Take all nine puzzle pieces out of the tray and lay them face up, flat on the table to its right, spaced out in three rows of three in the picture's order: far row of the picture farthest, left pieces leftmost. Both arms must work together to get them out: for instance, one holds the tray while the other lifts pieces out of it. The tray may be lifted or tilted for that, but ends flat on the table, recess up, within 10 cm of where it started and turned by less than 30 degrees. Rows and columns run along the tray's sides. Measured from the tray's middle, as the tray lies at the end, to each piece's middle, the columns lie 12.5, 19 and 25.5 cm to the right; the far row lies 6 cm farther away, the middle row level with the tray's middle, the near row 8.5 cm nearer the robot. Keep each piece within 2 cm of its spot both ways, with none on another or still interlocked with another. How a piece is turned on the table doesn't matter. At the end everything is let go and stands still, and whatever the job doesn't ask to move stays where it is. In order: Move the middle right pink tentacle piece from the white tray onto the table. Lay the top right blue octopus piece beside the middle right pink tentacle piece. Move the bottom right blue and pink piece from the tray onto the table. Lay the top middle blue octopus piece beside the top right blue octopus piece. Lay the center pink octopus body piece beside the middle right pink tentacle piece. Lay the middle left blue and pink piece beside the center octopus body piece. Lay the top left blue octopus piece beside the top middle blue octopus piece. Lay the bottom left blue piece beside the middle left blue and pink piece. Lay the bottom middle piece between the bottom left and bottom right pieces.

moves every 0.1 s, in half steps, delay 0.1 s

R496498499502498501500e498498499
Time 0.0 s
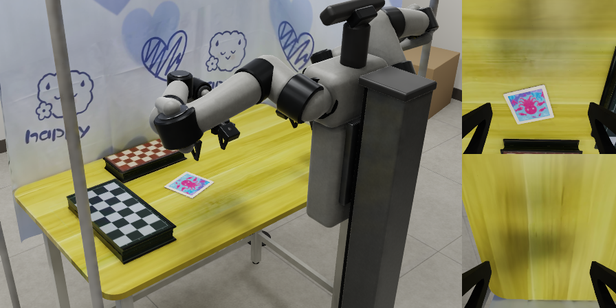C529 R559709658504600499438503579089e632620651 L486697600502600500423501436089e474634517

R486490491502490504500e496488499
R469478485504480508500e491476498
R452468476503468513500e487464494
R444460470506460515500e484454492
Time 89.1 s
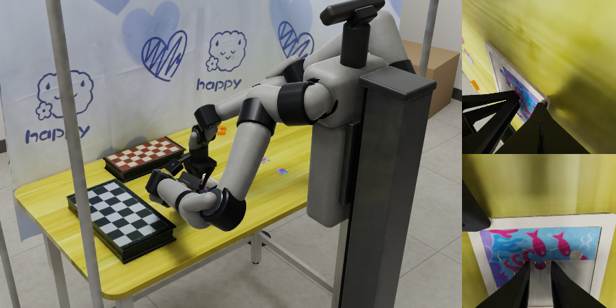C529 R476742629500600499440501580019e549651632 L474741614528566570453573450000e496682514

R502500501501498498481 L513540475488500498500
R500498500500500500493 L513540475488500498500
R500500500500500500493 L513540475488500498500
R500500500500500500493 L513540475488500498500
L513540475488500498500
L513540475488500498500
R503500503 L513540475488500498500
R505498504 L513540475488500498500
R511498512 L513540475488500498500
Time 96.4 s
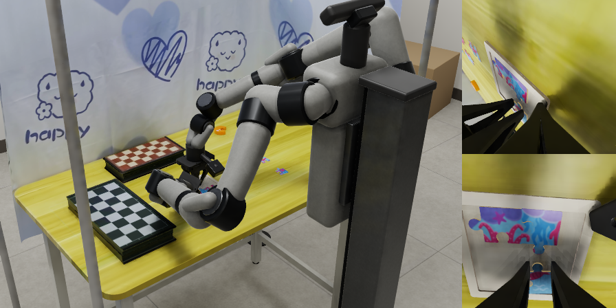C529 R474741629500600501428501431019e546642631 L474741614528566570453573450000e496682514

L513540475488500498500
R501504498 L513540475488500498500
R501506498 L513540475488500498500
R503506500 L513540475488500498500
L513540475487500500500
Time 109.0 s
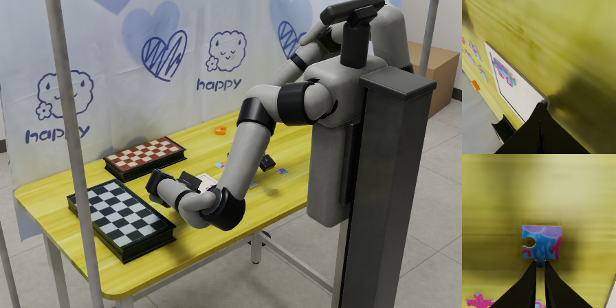C529 R512742639501600500423501436007e573629652 L474741614528566570453573450000e496681514

R500500500500500500533 L513540475487500500500
R503500500500500500526 L514540473488500498500
R503500500500500500507 L512540473487500500500
L513540475487500500500
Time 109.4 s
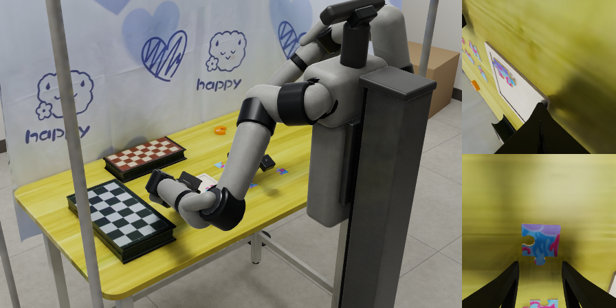C529 R512742639500600500424500436038e573629652 L474741614528566570453573450000e496681514

L512542473487500500500
L513542475488500498500
R488484498 L512542473487500500500
R475468495 L513540475487500500500
R430468481500492500500 L513540475488500498500
R391480465500486500500 L512540473488500498500
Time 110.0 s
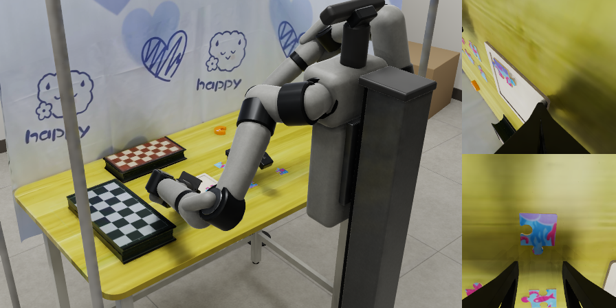C529 R508739639501600501424501436039e571629651 L474741614528566570453573450000e496681514

R372496451499488502500 L513540475488500498500
R382508445497490500500 L513540475487500500500
R424522461498494499500 L512542473487500500500
R457530470 L512542473487500500500
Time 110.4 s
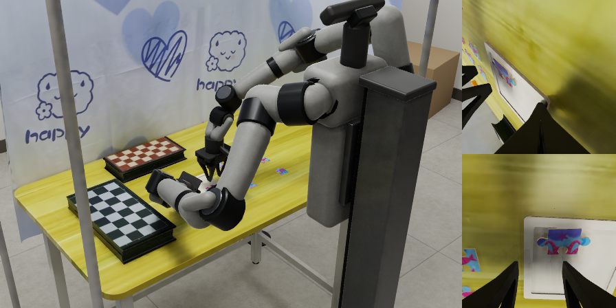C529 R485737633499600501427500431039e557635642 L474741614528566570453573450000e496681514

R491528485 L513540475488500498500
R507516498 L513540475488498498500
R506504499 L514542473488500498500
R503504503 L514540473488500498500
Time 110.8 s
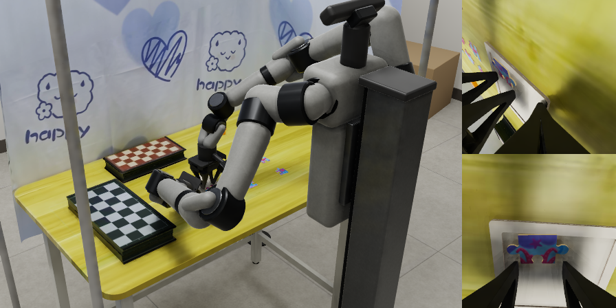C529 R482741630500600501428500431039e552639638 L474741614528566570453573450000e496681514

R503504500 L513540475487500500500
R503506497 L513540475487500500500
R503504497 L513540475487500500500
R504504498 L513540475487500500500
R504504498 L512542473487500500500
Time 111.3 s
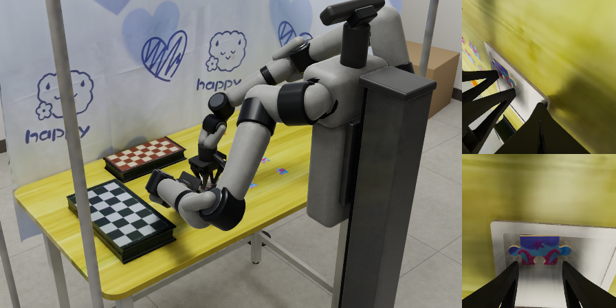C529 R483742630500600500428500430039e553639638 L474741614528565570453573450000e496681514

R503502500 L514542473487500500500
R503502500 L513540475487500500500
L512540473487500500500
L512542473488500498500
L513542475488500498500
L512540473487500500500
L514542473487500500500
L513540475487500500500
R500502500 L513542475487500500500
R500504500 L512542473487500500500
L512540473487500500500
L513540475487500500500
L513540475487500500500
L512540473487500500500
L513540475487500500500
L513542475487500500500
L514542473487500500500
L512540473487500500500
R500500500 L512540473487500500500
R500498500 L513540475488500498500
L513540475488500498500
L512540473487500500500
L512542473487500500500
L514542473487500500500
L514540473488500498500
L512540473487500500500
L512542473487500500500
L513542475488500498500
R500496497498498499480 L513540475488500498500
R500496497498498499480 L512540473487500500500
R497496497499500502488 L514542473487500500500
